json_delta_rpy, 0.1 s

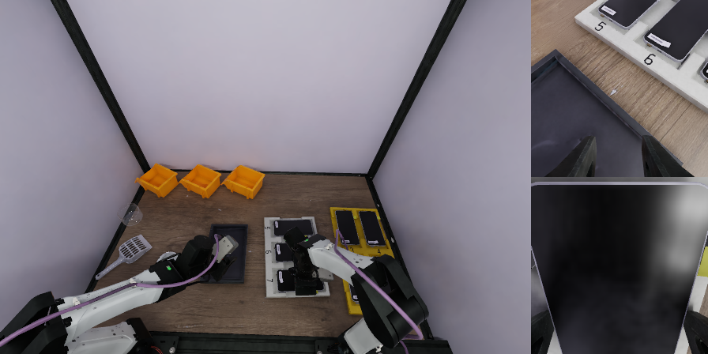R 211 -181 17, -1 0 -100, -100 -5 1, 87. L 252 66 108, 53 -55 -64, -72 -69 0, 30. Camera -83 -48 859, 69 0 -73, 2 -100 1

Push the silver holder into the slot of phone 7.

{"right": {"position": {"x": -1.3, "y": -0.6, "z": 9.9}, "rotation": {"roll": -0.1, "pitch": 0.3, "yaw": 0.0}}}
